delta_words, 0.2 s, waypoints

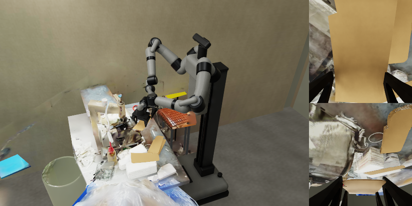R -44 1143 1510, -22 83 -51, 90 -2 -43, 54. L -89 1140 1418, -2 100 2, 92 3 -39, 67. Camera 1320, 0 56 83, 100 0 0

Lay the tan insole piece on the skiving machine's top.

R ccw 1 close 7 L left 1 up 1 tipaway 0 open 23
